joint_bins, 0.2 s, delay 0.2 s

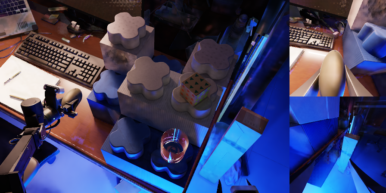R joints 6 2 1 -11 7 -1, 240 -303 91, 97 -3 -25, -2 -100 4, 88. L joints 7 115 79 9 34 3, 564 274 124, 79 -45 -41, -41 -89 20, 51. Camera 24 -10 994, 53 0 -85, -2 -100 -1

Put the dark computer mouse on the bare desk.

128 128 128 128 128 128 255 128 146 137 134 129 130 76
